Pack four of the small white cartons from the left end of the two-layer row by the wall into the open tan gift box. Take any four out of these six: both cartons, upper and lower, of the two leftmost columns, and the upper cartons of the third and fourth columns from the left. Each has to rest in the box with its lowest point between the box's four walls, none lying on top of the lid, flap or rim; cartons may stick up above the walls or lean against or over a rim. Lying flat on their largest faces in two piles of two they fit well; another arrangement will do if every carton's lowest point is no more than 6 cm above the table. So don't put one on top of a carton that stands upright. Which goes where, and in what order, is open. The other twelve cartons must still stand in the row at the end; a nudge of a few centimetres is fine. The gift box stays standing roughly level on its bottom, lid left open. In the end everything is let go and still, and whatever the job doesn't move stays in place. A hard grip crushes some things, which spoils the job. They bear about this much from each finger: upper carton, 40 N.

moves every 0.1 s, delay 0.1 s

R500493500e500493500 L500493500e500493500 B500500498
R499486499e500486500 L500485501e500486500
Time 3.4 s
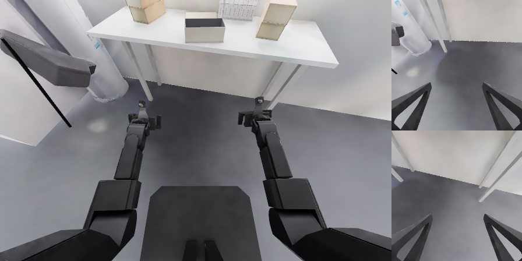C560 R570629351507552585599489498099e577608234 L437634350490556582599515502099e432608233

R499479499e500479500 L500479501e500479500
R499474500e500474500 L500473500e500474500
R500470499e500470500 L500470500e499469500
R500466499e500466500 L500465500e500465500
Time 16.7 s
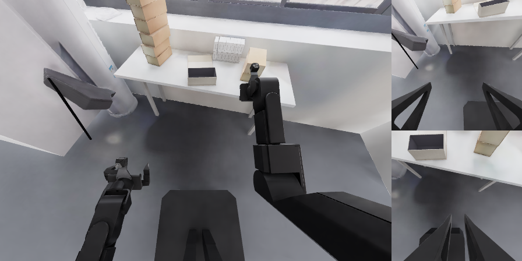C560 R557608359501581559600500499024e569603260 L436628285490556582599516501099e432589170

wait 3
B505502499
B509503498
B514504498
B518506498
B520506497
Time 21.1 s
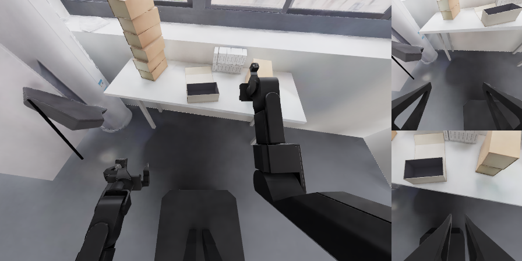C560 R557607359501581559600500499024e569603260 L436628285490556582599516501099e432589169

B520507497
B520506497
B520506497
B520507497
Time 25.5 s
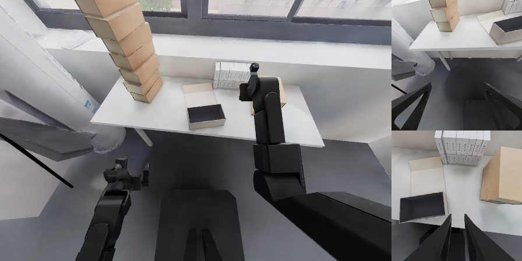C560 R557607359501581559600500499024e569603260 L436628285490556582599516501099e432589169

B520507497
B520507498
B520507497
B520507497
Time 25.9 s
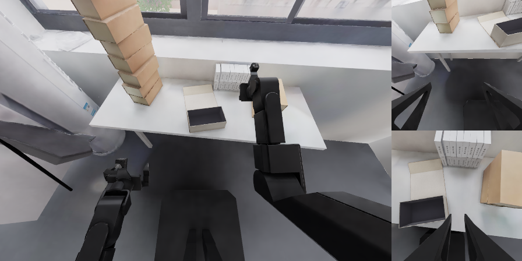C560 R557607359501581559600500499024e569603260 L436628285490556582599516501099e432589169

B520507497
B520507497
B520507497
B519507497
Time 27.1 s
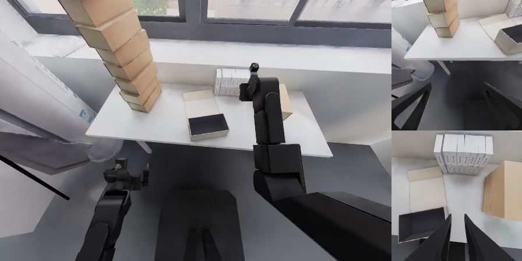C560 R557607359501581559600500499024e569603260 L436628285490556582599516501099e432589169

B520507497
B520507497
B520507497
B519507497
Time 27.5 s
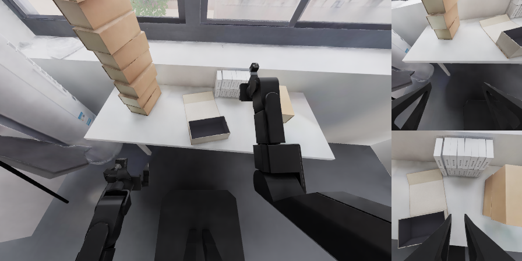C560 R557607359501581559600500499024e569603260 L436628285490556582599516501099e432589169

B519507497
B519507497
B520507497
B520507497
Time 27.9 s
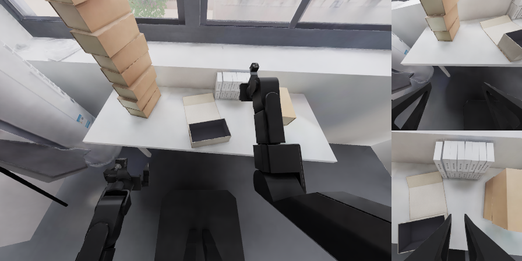C560 R557607359501581559600500499024e569603260 L436628285490556582599516501099e432589169

B520507497
B520507497
B520507497
B520507497
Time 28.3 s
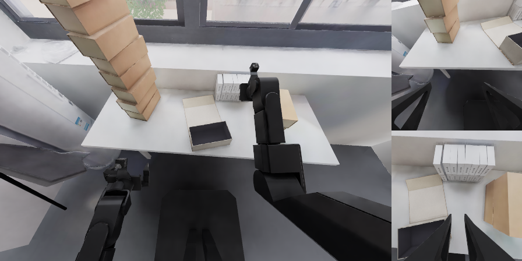C560 R557607359501581559600500499024e569603260 L436628285490556582599516501099e432589169

B520507497
B520507498
B520507498
B519507497
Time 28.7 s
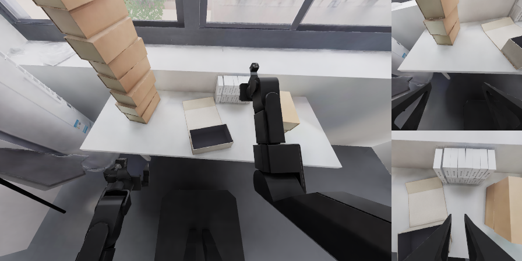C560 R557607359501581559600500499024e569603260 L436628285490556582599516501099e432589169

B519507497
B519507497
B520507497
B520507497
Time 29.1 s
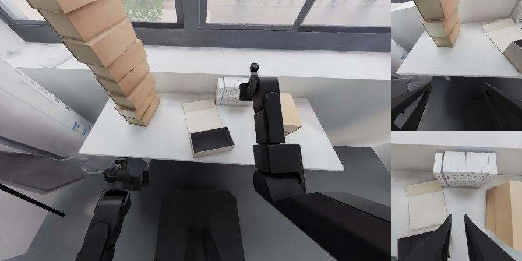C560 R557607359501581559600500499024e569603260 L436628285490556582599516501099e432589169

B520507497
B520507497
B520507497
B520507497
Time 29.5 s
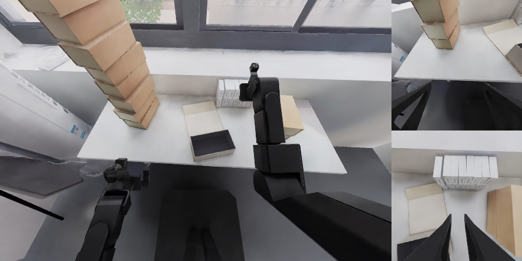C560 R557607359501581559600500499024e569603260 L436628285490556582599516501099e432589169

B520507497
B520507497
B519507497
B519507497
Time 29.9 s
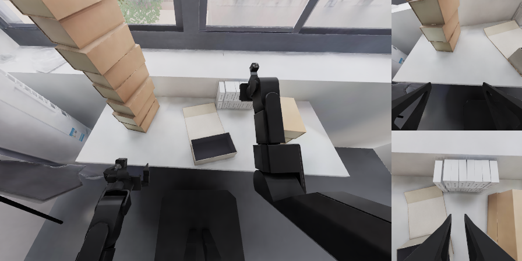C560 R557607359501581559600500499024e569603260 L436628285490556582599516501099e432589169

B519507497
B520507497
B520507497
B520507497
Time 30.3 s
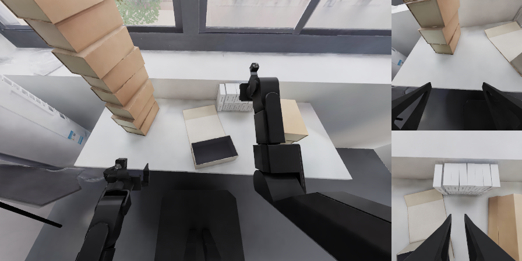C560 R557607359501581559600500499024e569603260 L436628285490556582599516501099e432589169

B520507497
B520507497
B520507498
B520507498
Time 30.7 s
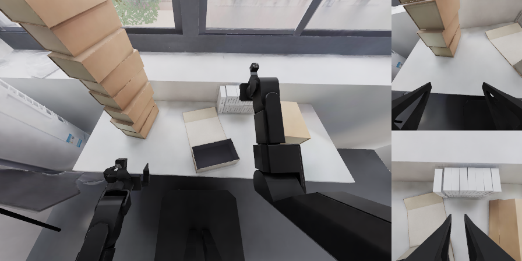C560 R557607359501581559600500499024e569603260 L436628285490556582599516501099e432589169

B519507497
B519507497
B519507497
B519507497
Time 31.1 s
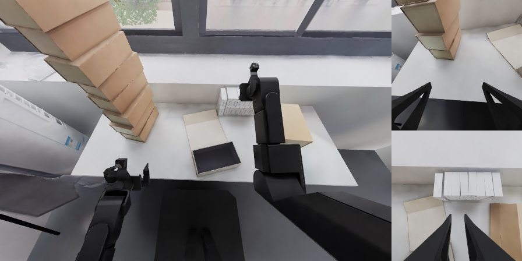C560 R557607359501581559600500499024e569603260 L436628285490556582599516501099e432589169

B520507497
B520507497
B520507497
B520507497
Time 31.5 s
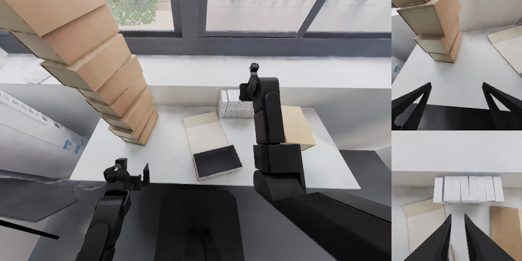C560 R557607359501581559600500499024e569603260 L436628285490556582599516501099e432589169

B520507497
B520507497
B515506498
B510504499
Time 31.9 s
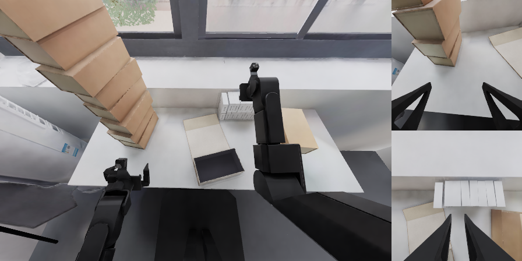C560 R557607359501581559600500499024e569603260 L436628285490556582599516501099e432589169

B505503500
hold
hold
hold
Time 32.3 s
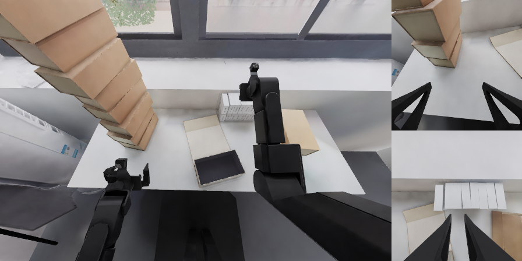C560 R557607359501581559600500499024e569602261 L436628285490556582599516501099e432589169

R500504514495500500482
R500507528491500501482
R499513537494500501493
R498521534497500500505
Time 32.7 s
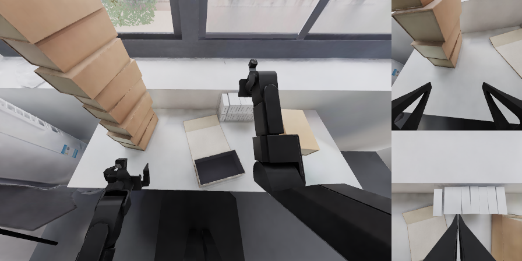C560 R557607367501583556600500499001e569599267 L436628285490556582599516501099e432589169

R497525517496500500505
R496527516496500501505
R496524523498500501505
R496524522497499501505
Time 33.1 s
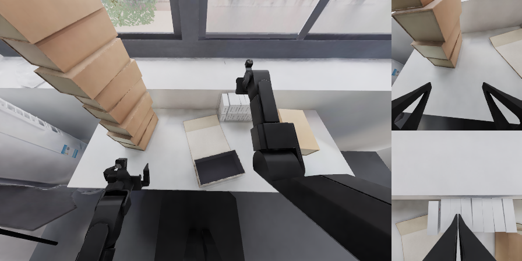C560 R558615376501583555600500498001e569595274 L436628285490556582599516501099e432589169

R495526513497499501505
R496529506497500501500
R495529500497500501500
R495525498
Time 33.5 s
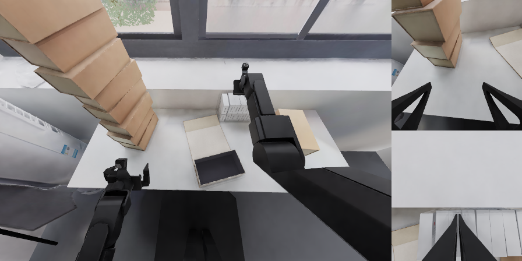C560 R558623382501584555600500498002e569592279 L436628285490556582599516501099e432589169

R497515491e503502495
R498514482496500501500
R502513477497499499500
R507514474
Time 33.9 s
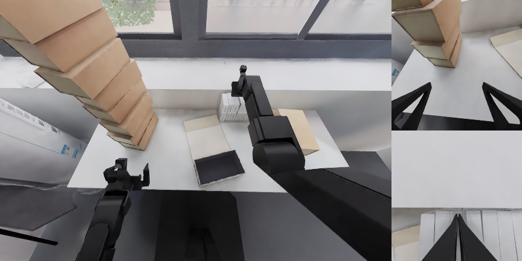C560 R556625381499583555600502499002e569593278 L436628285490556582599516501099e432589169

R508513473497500499500
R506513473497500499500
R505514473
R505515472497500500500
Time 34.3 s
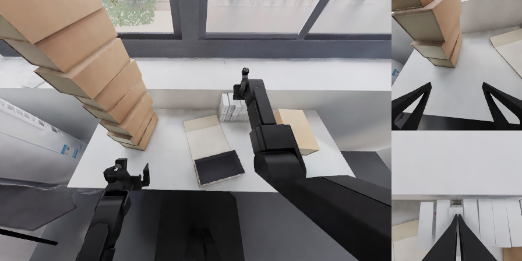C560 R557624375500583556600501499002e570596272 L436628285490556582599516501099e432589169

R505504476496500500500
R505493480496500499500
R510487498
R515479516
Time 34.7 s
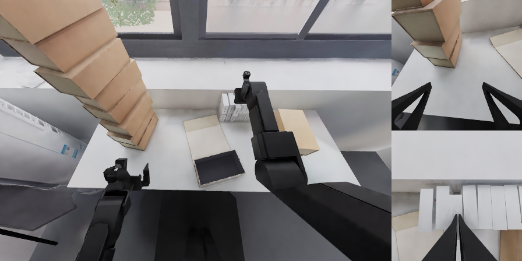C560 R558623369500585552600501500002e571598269 L436628285490556582599516501099e432589169

R517487529
R517498536
R513510523497502501500
R510522508495502501500
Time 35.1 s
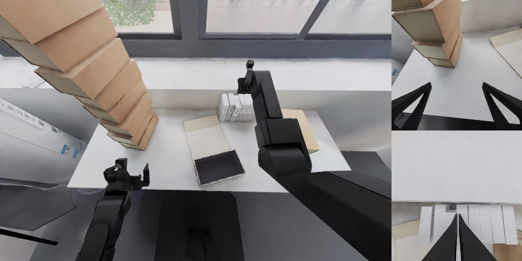C560 R561617380500583556600500500002e573593276 L436628285490556582599516501099e432589169

R506527504
R505528501
R504524499
R504514492
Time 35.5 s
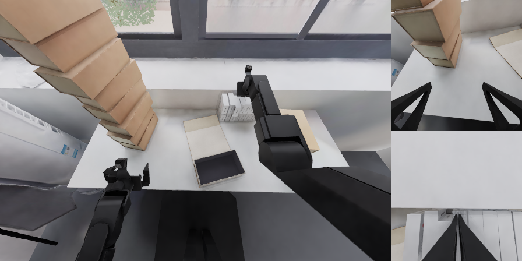C560 R563625383500584555600501499002e573591278 L436628285490556582599516501099e432589169

R505514483497500500500
R506512479
R507513475
R507512475
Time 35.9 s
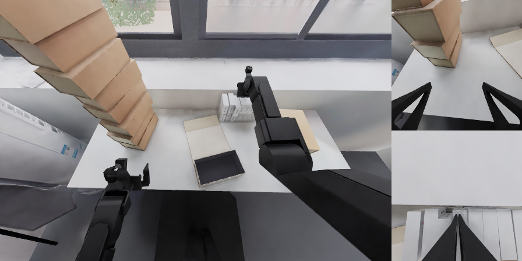C560 R563625380500583555600500500002e574593276 L436628285490556582599516501099e432589169

R507512475
R507513475
R507513475497501500500
R506502478496501500500
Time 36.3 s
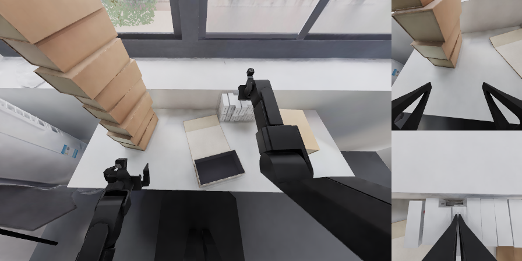C560 R563624375499583556600500501002e574596271 L436628285490556582599516501099e432589169

R507491482496501500500
R502488478498501500540
R498484475500501500540
R495490473499500500540
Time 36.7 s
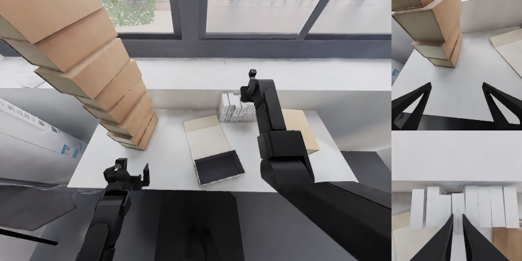C560 R563621367500586551600501500027e575598267 L436628285490556582599516501099e432589169

R496497481499500500540
R497499486501500500540
R495502485500500500535
R495506482499500500520
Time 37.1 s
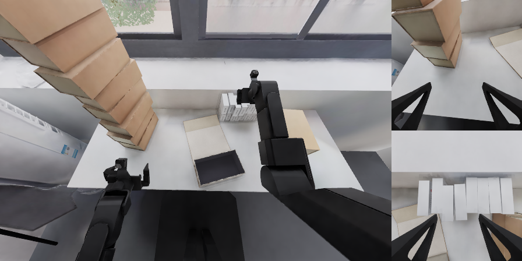C560 R563619361500586551600501499087e575600262 L436628285490556582599516501099e432589169

R494505485500500500507
R494503487
R494503488
R495503488e502502491
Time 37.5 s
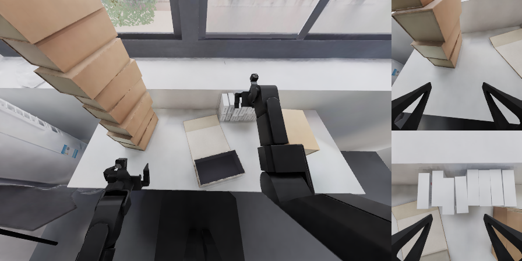C560 R562620357500586551600501499099e574602259 L436628285490556582599516501099e432589169

R495504488e503502491
R495504489
R500504491
R501502494
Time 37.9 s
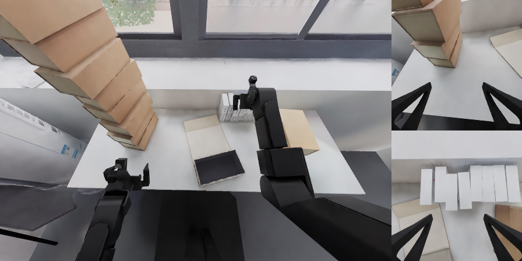C560 R560620355500586551600501499099e574603257 L436628285490556582599516501099e432589169

R501502495
R501503495
R501502495
R500502495
R500501498
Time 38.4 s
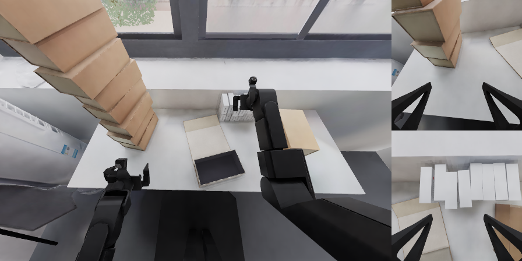C560 R560621354500586551600501499099e574603256 L436628285490556582599516501099e432589169

hold
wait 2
R500508503499500500495
R500515507499499499495
R500515505498500499495
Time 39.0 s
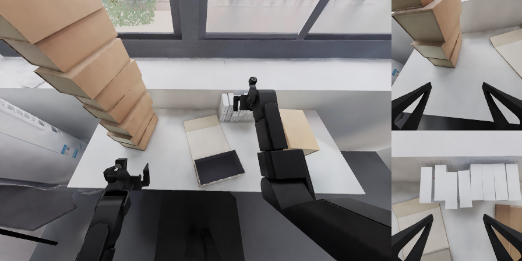C560 R560621354500586552600501499096e575603255 L436628285490556582599516501099e432589169

R501515507
R501511510
R500512510
R499506512
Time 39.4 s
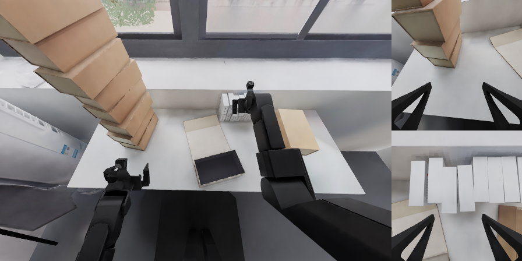C560 R560628355500587550600500499092e575603256 L436628285490556582599516501099e432589169

R498504512500499500500
R498502510
R498502509
R498501511
